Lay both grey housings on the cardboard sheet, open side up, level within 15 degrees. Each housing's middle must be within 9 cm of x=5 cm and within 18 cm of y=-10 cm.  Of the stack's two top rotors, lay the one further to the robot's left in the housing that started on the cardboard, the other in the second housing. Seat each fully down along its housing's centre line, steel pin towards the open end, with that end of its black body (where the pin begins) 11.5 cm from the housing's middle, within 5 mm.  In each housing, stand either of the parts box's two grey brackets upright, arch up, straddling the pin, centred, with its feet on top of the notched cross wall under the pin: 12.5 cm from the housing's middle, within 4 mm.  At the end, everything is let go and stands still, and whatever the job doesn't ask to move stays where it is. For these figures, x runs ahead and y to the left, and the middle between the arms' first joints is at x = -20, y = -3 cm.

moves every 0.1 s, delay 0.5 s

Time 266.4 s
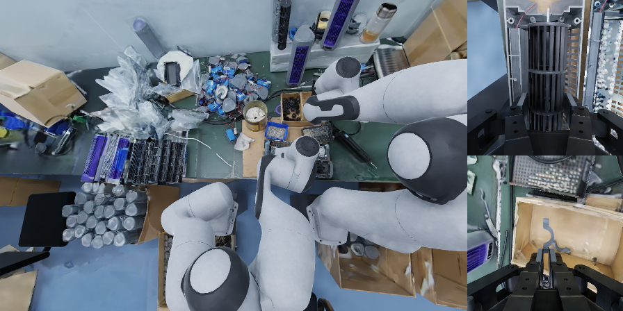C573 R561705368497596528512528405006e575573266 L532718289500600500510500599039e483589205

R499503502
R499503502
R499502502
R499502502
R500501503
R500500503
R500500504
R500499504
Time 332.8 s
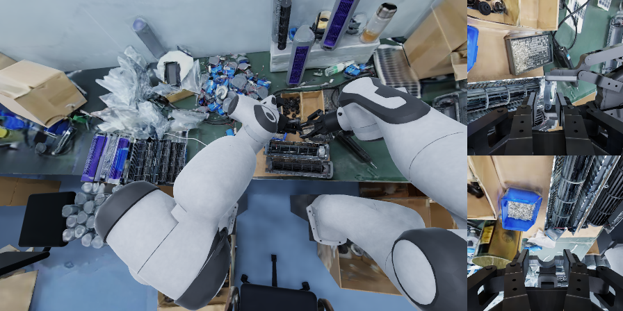C573 R541689320430571503497500400038e568568228 L536685320570571497571430499022e460570234

L500501503
L499501502
hold
hold
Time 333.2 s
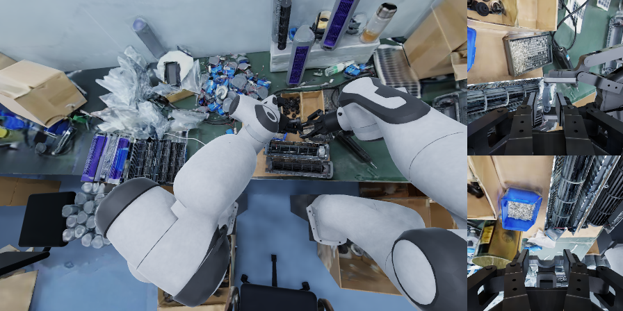C573 R541689320430571503497500400038e568568228 L537686321570571498571430498022e460570236

hold
hold
R500500500500500504490
R500500500500500508490
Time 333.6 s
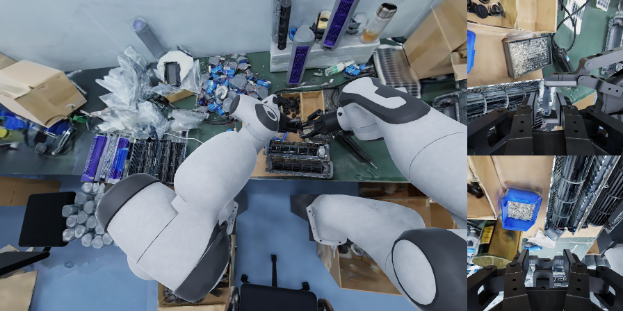C573 R541689320430571503497500400038e568568228 L537686322571571498571429498022e460570237

R500500499500499511490
R501500498500499513490
R501499499500499515490
R501498500500499515490
R501497502500498515490
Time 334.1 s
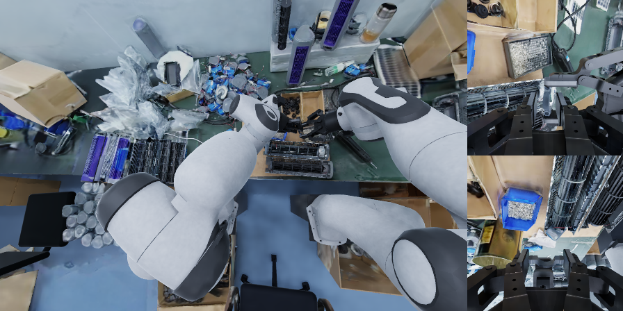C573 R540689321429570503496501400038e569568229 L537686322571571497571429498022e460570237

R501497503500498515490
R502497503500498512490
R502497503500499509490
R502496503500499506490
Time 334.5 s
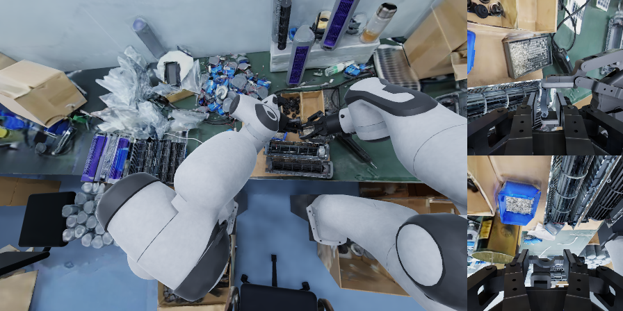C573 R540690319421561503496500400038e571568234 L537686322571571497571429498022e460570237

R501494503501499505490
R501493502501499504490
R501493502501499504490
R502495501
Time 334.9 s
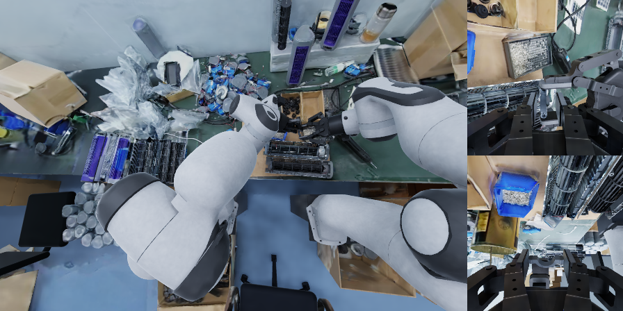C573 R540690319416554502497499400038e572568239 L537686322571571497571429498022e460570237

R502498501
hold
hold
hold
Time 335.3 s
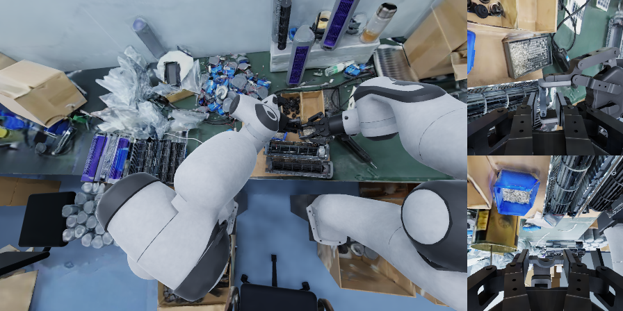C573 R540689320414552502497500400038e573568241 L537686322571571498571429498022e460570237

hold
hold
hold
hold
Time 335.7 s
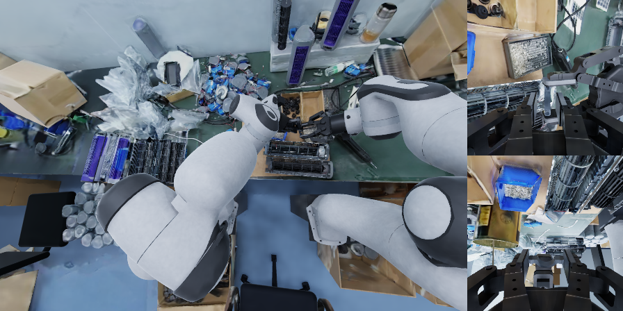C573 R540689320414550503497500400038e573568241 L537686322571571498571429498022e460570237

L501501499
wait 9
L501501500
hold
hold
hold
hold
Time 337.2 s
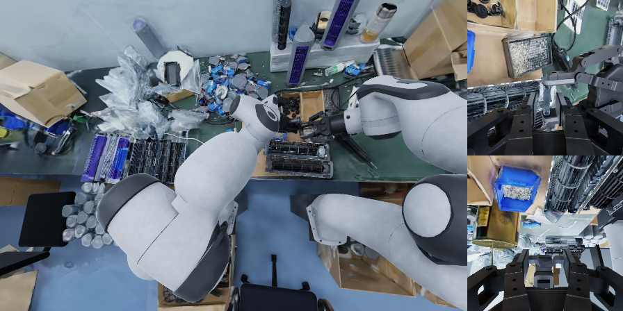C573 R541689320414550502498500400038e574568242 L538686321570571498571429498022e460570237

hold
L501501501500500500478
L501501501500500500478
L501501500500500499481
L501500500500500499490
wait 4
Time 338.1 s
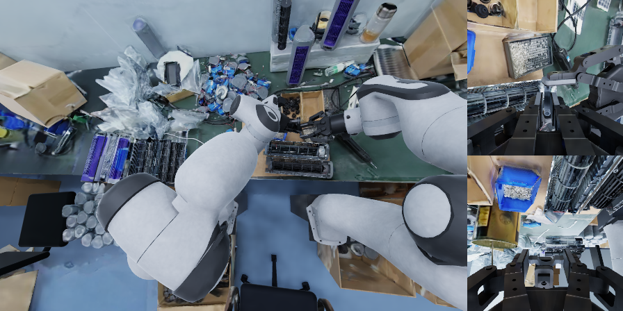C573 R541689320414551502498500400038e573568242 L538686321571571498571429498004e460570237

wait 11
R499499499499500500516
R499499499499500500516
R499499499500500500516
R499499500500500500510
hold
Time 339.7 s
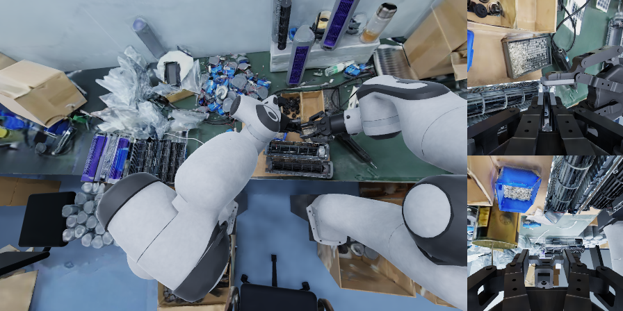C573 R541689320414551502498500400038e573568242 L538686321571571498571429499004e460570238

R502503500 L499498502
R502504499 L499498503
R502504499 L499498503
R502503500 L499498502
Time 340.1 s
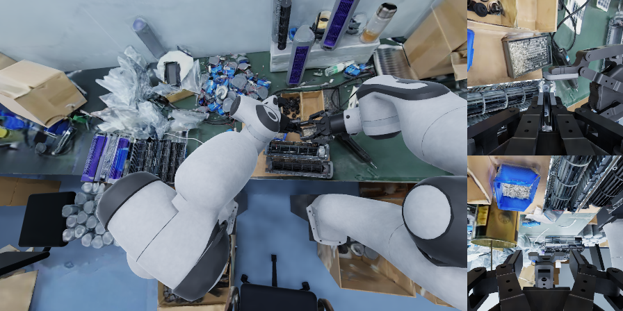C573 R540688320414550502498499400054e573568241 L538687321571570497570429498005e460570238

R502503501 L500498502
R503502502 L500498502
R503502502 L500498501
R511497501 L500498501
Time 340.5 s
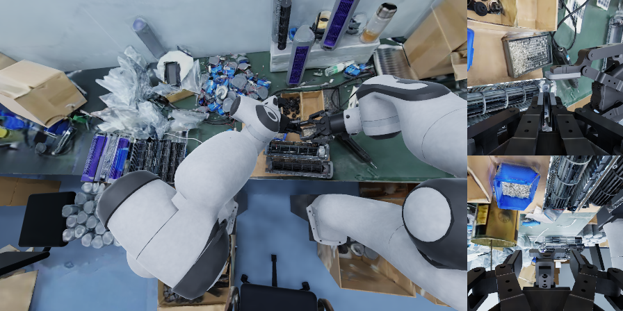C573 R540688320414550501498499400054e573568241 L538687321571570497570429498005e460570238

R519493501 L501498501
R526488501 L491491501500500501496
R529482501 L481484500500500502496
R530477501 L470494496500502510496
R530474500 L462506488500503517496
R531473500 L460522482499503524496
R531473499 L459531479499503527496
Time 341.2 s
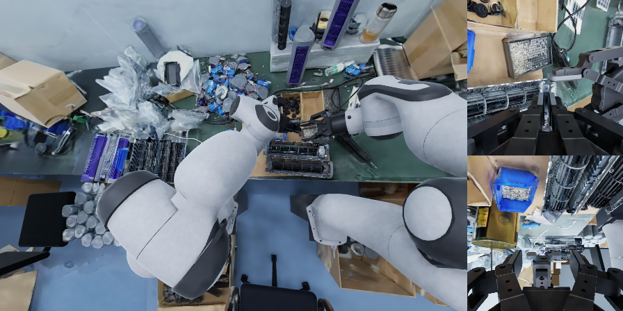C573 R543689320414551502497499400054e574568240 L537687322571570498570429498005e460570237

R532473499 L459537480499502529496
R533473499 L459540483500501530496
R531474499 L461538486501501529496
R528477499 L465534488501501526496
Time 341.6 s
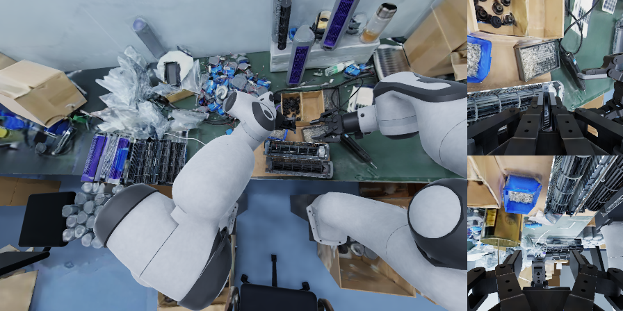C573 R553683320414551503497501400054e574568238 L528687322561579498579439494005e462571232

R523480499 L469529490501500522496
R515485499 L477521494501499516496
R513486498 L479518495501499514496
R511487498 L480516496501499513496
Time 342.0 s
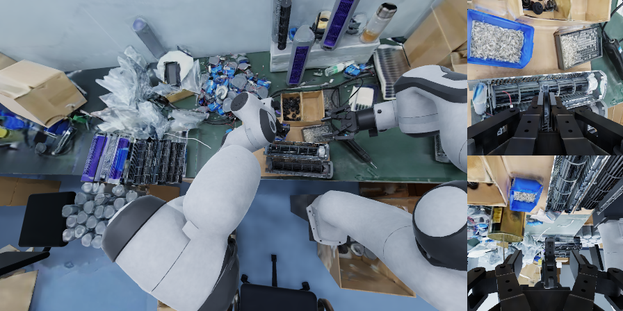C573 R563677320414551503497501400054e575568236 L518697318538593497592462490005e465572228

R511488498 L481515495501499512496
R511488498 L482514495501498511496
R510489498 L483513495501498511496
R510490498 L484513496501498510496
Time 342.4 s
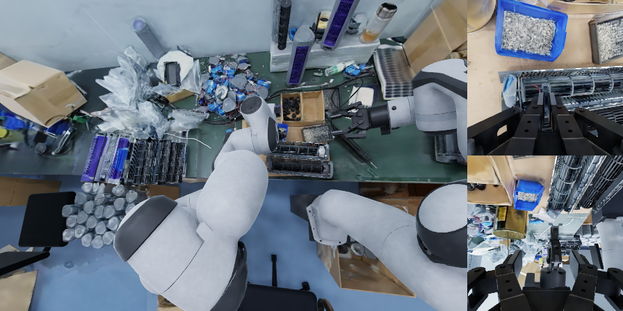C573 R568674320414551504497501400054e576568235 L513703316524597497596476488005e468573228

R509490498 L484512496501499510496
R509490499 L484512497501499510496
R508491499 L486510497501498508496
R506492499 L488508498501498507496
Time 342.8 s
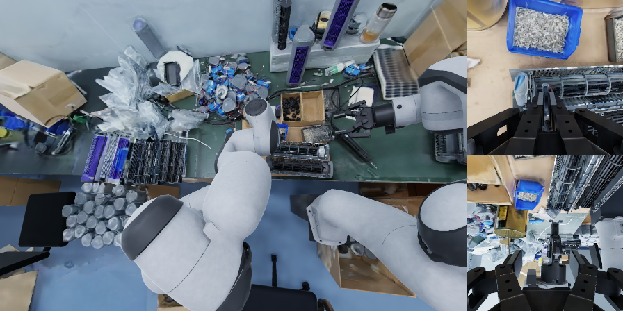C573 R570673320414551504497501400054e576568235 L510706315517598497598483487005e470574228

R504493499 L490506498501498505496
R503494498 L490505498501498505496
R503495498 L491505498501498504496
R503496499 L491505498500498504496
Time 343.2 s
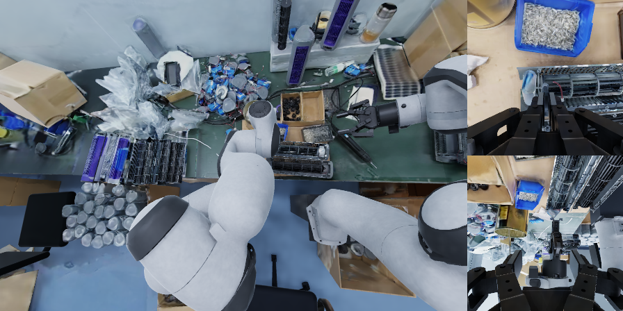C573 R572671320414551504497501400054e576568235 L509707314512599498598488486005e471574228

R503497500 L493505498500498504496
L495503499
L498501500
hold
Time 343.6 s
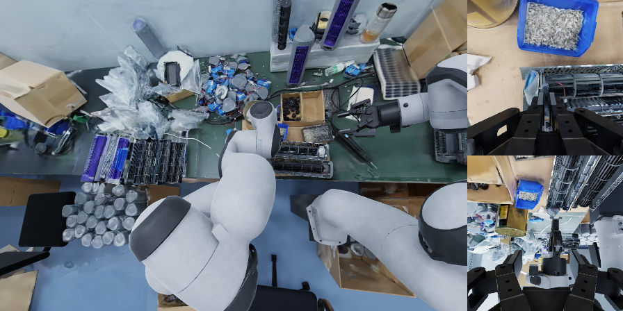C573 R572671319414551503497501400054e576568235 L508708315511599498598489486005e472575228

hold
hold
hold
hold
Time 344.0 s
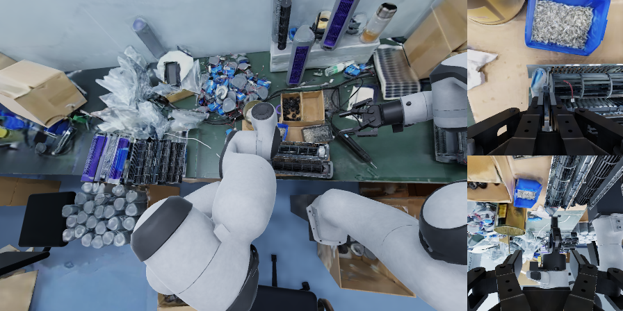C573 R573669319414551502497499400054e576568235 L506709314507600498599492488005e472575227

hold
L501508500
L502514500
L502516500
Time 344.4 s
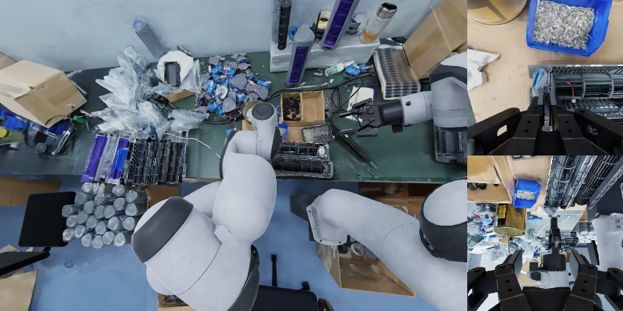C573 R573670319414551502497499400054e576568235 L506709314507600499599493488005e473575228

L503516499
L504514498498500497496
L505513498498500497496
L505512497498500497496
L505511497498500497496
L505510497498500497496
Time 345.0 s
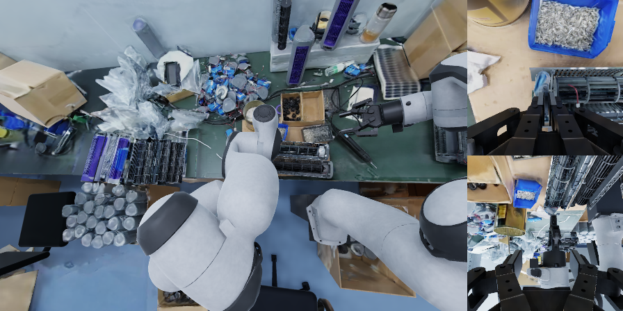C573 R573670319414551502497499400054e576568236 L505713315505600500599495488005e474575231

L505510497498500497496
L505509497498499497496
L505506498498499497496
L504502498498499497496
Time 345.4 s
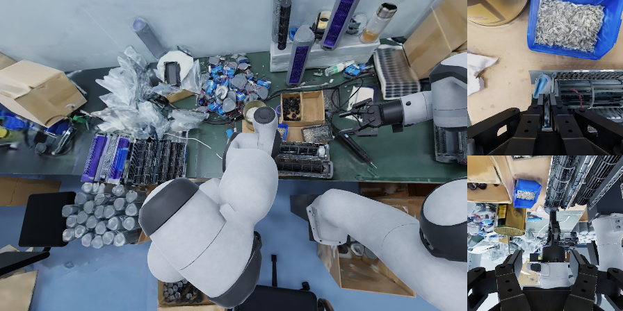C573 R573670319414551502497499400054e576568236 L506716315505600500599495487005e474574236

L505500498e496498506
L505499498e496498504
L505499498
L505499498
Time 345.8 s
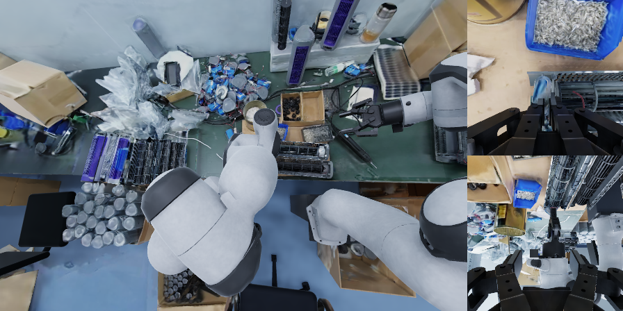C573 R573670319414551502497499400054e576568236 L506719315505600500599495488005e474574239

L504499499
L503499500
L502499500
L502499500
hold
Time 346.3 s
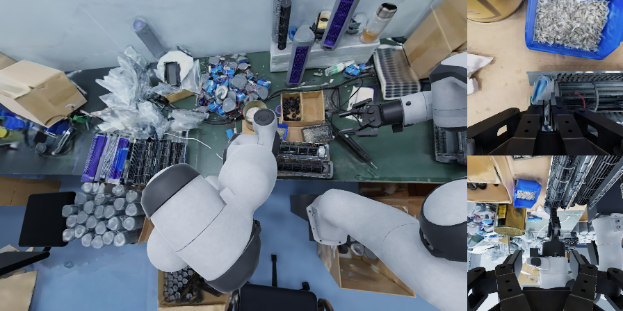C573 R573670319414551502497499400054e576568236 L506719314506600499599494488005e473574240

hold
hold
hold
L499501500500501501514
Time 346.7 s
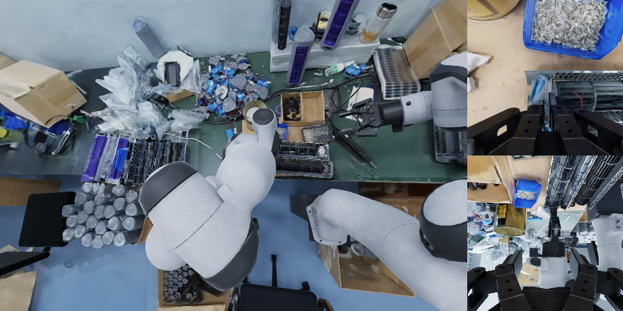C573 R573670319414551502498499400054e576568235 L507719314508600498599492489005e473574241

L499501500500501501506
L499501500
L499501499
hold
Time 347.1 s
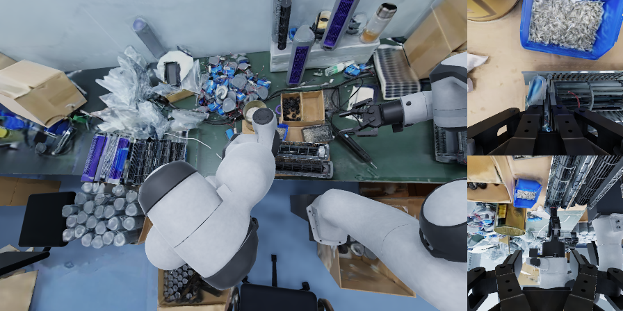C573 R573670319414551502498500400054e576568235 L507719314509600498599491488005e472574241

hold
hold
hold
L498500501
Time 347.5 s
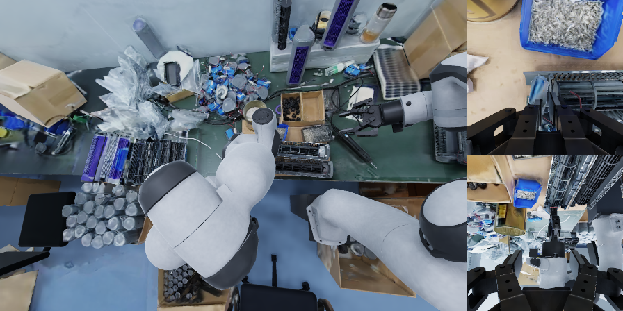C573 R573670319414551502498500400054e576568235 L507719314509600498599491488010e472574241

L498500501
L498500501
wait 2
L499490500
L498480500
L500471499
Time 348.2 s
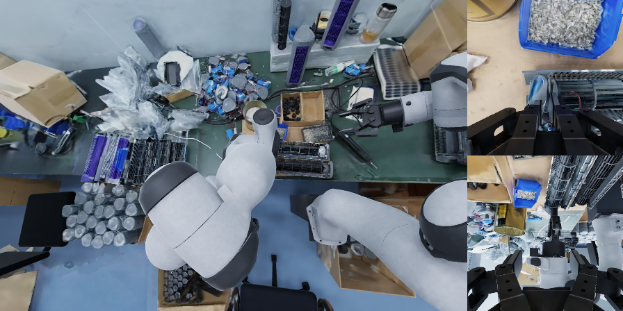C573 R573670319414551502498500400054e576568235 L507719314508600498599492487010e473574241

L502467497
L510468487502501502500
L519469478503501504500
L521474475503500504500
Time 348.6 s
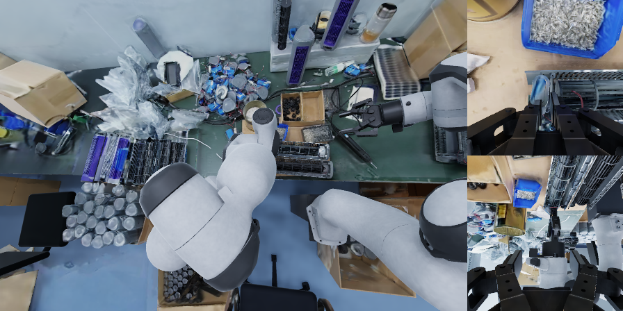C573 R573670319414551502498499400054e576568235 L506717314508600497599491488010e472574238

L525477471504499504500
L526479469504498503500
L526481469503497503500
L520485476502497502500
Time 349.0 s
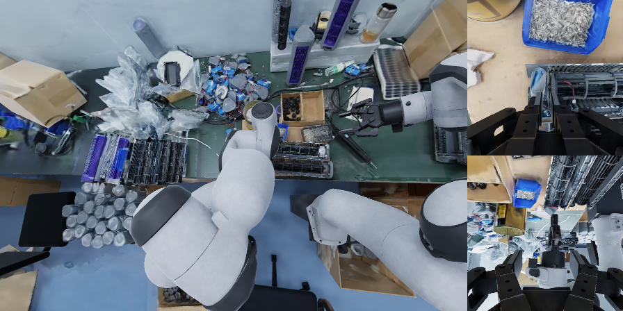C573 R573670319414551502498499400054e576568235 L508709312508600496599492487010e472575228

L518486480502497501500
L516488483
L516489483501497500500
L515490484
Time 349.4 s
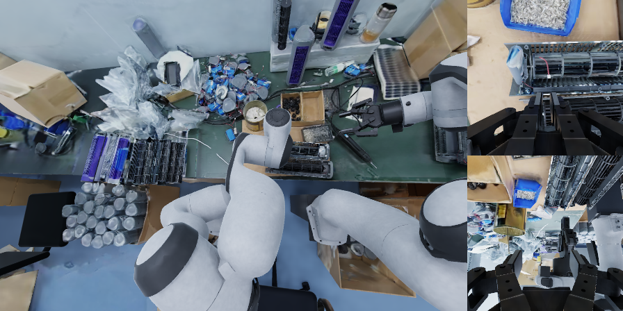C573 R573670319414551502498499400054e576568235 L516704303503600498599497486010e472579214

L513490485
L511491487
L510492489500498500500
L510492490
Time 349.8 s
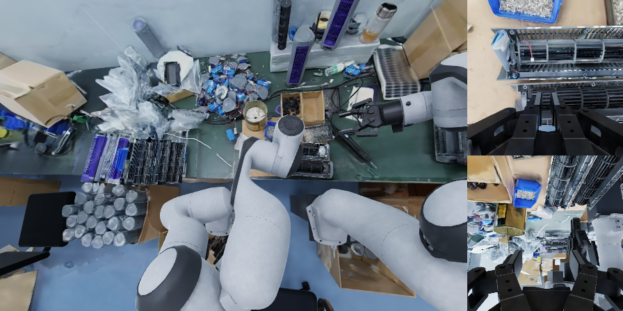C573 R573670319414551502498499400054e576568235 L520701298501600499599499486010e471582206

L510493490
L510493490
L507495491
L505495493
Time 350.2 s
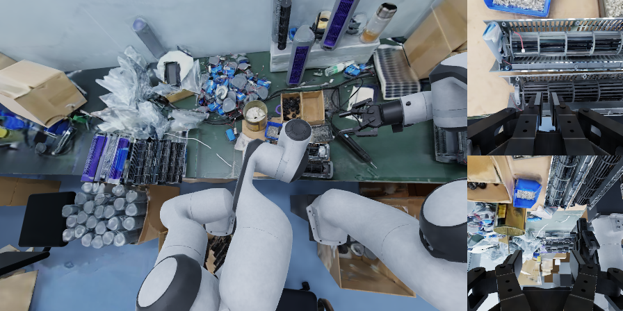C573 R573670319414551502498499400054e576568235 L523700294500600500599500486010e470583203

L504496495
L503496496
L503496496
L503496496
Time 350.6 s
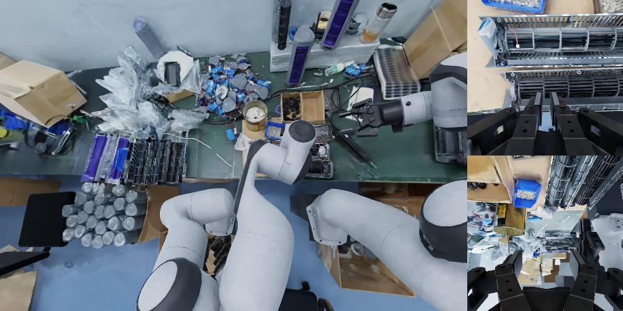C573 R573670319414551502498499400054e576568235 L525699293500600500599500486010e470584202

L503497496
L502498497
hold
hold
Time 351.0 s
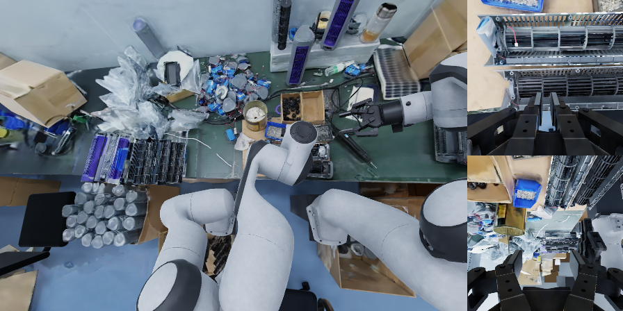C573 R573670319414551502498499400054e576568235 L525699292500600500599500487010e470584201

hold
L498501501
hold
hold
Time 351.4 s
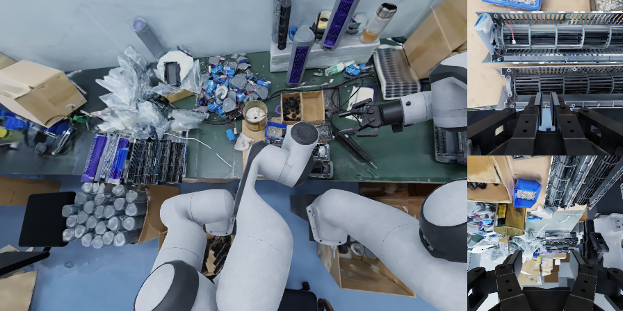C573 R573670319414551502498499400054e576568235 L526698291500600500599500488010e469584201

hold
hold
hold
hold
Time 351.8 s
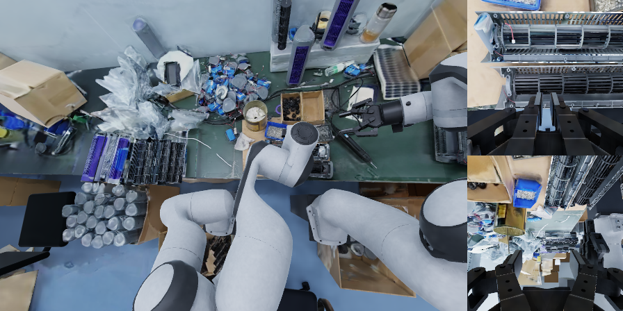C573 R573670319414551502498499400054e576568235 L526698292501600500599499488010e469584201

hold
hold
hold
hold
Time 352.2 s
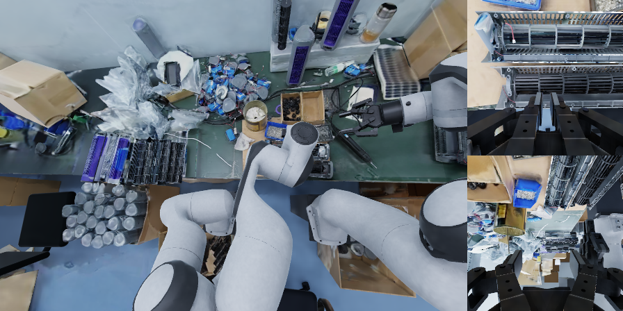C573 R573670319414551502498499400054e576568235 L526698291500600500599500488010e469584201

hold
hold
hold
hold
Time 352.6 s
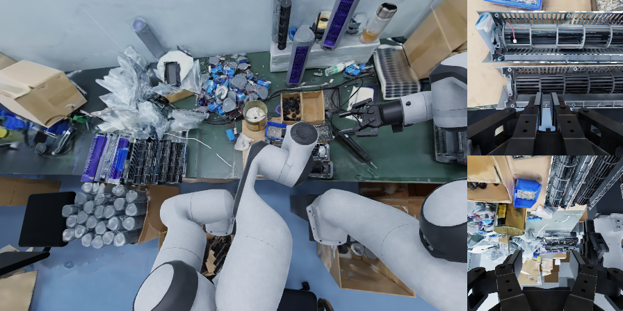C573 R573670319414551502498499400054e576568235 L526698292500600500599500488010e469584201

done
